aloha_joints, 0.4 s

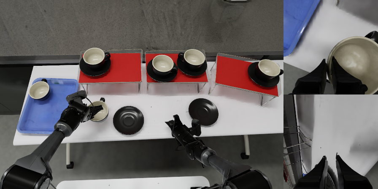R joints 19 85 -23 2 -18 90, 315 -185 69, 72 24 -65, -61 -20 -76, 16. L joints -19 93 -63 12 49 -49, 345 208 126, 33 8 -94, 38 -92 5, 8. Camera 1 0 936, 48 -5 -88, -4 -100 3
[-0.328, 1.631, -1.108, 0.215, 0.862, -0.851, 0.08, 0.339, 1.485, -0.393, 0.028, -0.308, 1.574, 0.16]

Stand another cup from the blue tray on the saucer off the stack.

[-0.460, 1.717, -1.198, 0.248, 0.870, -0.946, 0.00, 0.119, 1.438, -0.259, 0.012, -0.431, 1.586, 0.16]
